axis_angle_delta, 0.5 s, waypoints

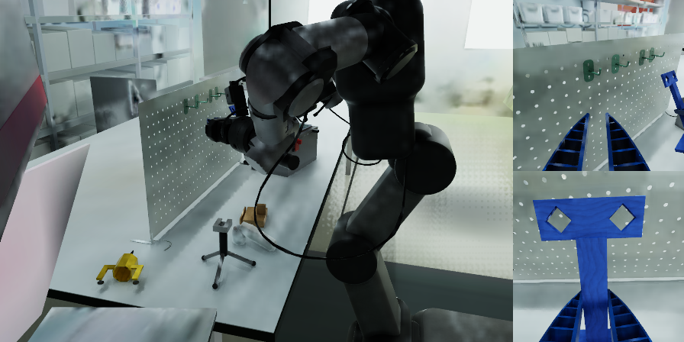R 378 -148 204, 85 13 -51, 7 -99 -13, 26. L 394 108 298, 77 -64 -1, -64 -77 0, 18. Camera -49 1175 575, 27 -90 -34, -96 -29 0

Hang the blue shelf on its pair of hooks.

right position: 6.3 -1.8 3.2; rotation: -0.14 -0.97 -0.21 29.9; gripper: 0.0
left position: 0.0 0.0 0.0; rotation: 0.88 -0.30 -0.38 0.1; gripper: 1.9
